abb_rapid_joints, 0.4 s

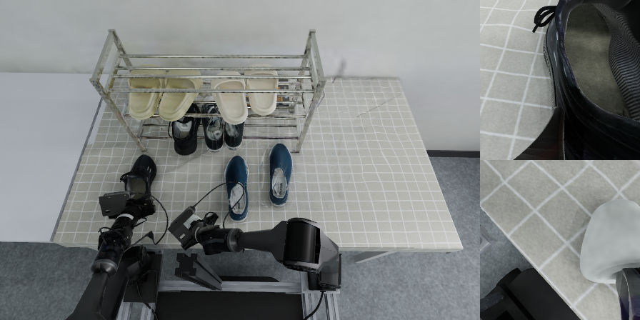R joints 82 110 -64 -36 27 62, 119 124 42, 34 37 -86, 76 -65 2, 0. L joints 9 38 -2 -4 10 3, 190 329 77, 73 14 -67, 19 -98 0, 74. Camera -92 -38 930, 48 2 -88, 5 -100 0
T_ROB_R: MoveAbsJ [81.6,110.4,-64.3,-36.4,27.1,62.4], vmax, fine, tool0;
T_ROB_R: g_MoveTo 0.1;
T_ROB_L: MoveAbsJ [8.7,38.4,-2.3,-4.0,9.7,2.8], vmax, fine, tool0;
T_ROB_L: g_MoveTo 73.5;

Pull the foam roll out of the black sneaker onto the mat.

T_ROB_R: g_MoveTo 0.0;
T_ROB_L: MoveAbsJ [9.2,41.3,-0.3,-5.0,9.8,4.2], vmax, fine, tool0;
T_ROB_L: g_MoveTo 34.3;
